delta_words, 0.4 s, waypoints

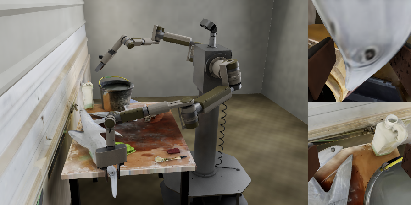R -408 475 2030, -65 76 7, 11 0 99, 84. L -208 837 1194, -1 100 -1, 91 1 42, 54. Camera 835, 0 34 94, 100 0 0

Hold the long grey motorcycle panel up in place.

R right 1 up 1 near 2 tipaway 0 open 1 L right 36 up 4 near 17 ccw 7 close 41
